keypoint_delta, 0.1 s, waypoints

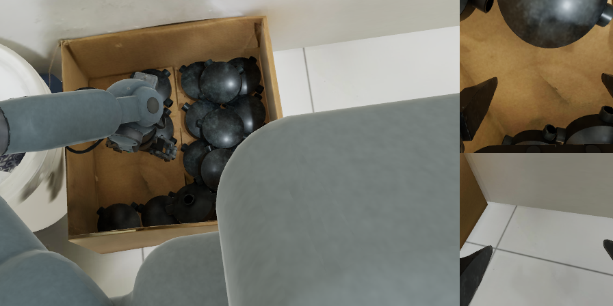R 365 1008 329, -32 57 76, 92 -1 40, 101. L -183 1180 289, -8 100 -3, 98 7 -19, 95. Camera 1245, 0 97 24, 100 0 0

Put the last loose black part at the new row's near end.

L468502403471485421517507507
